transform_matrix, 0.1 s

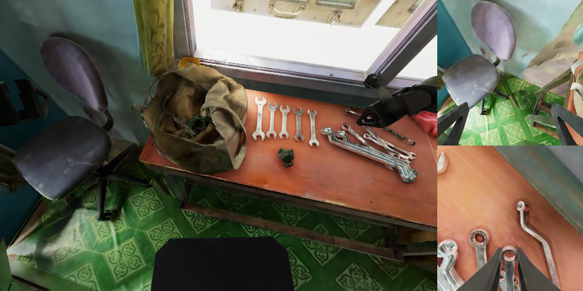R 577 -429 28, 27 15 -95, 49 -87 1, 19. L 491 412 210, 75 16 -65, 21 -98 0, 99. Base. Camera 219 25 501, 50 -2 -87, -2 -100 1
right matrix: 0.828 0.492 0.271 0.577 0.470 -0.871 0.146 -0.429 0.307 0.006 -0.952 0.028; gripper: 0.019
left matrix: 0.631 0.213 0.746 0.491 0.137 -0.977 0.162 0.412 0.763 0.000 -0.646 0.210; gripper: 0.099
base: 0.000 0.000 0.000

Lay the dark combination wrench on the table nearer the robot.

right matrix: 0.821 0.487 0.297 0.582 0.459 -0.874 0.162 -0.427 0.339 0.003 -0.941 0.033; gripper: 0.000
left matrix: 0.630 0.214 0.746 0.491 0.139 -0.977 0.163 0.412 0.764 0.001 -0.645 0.210
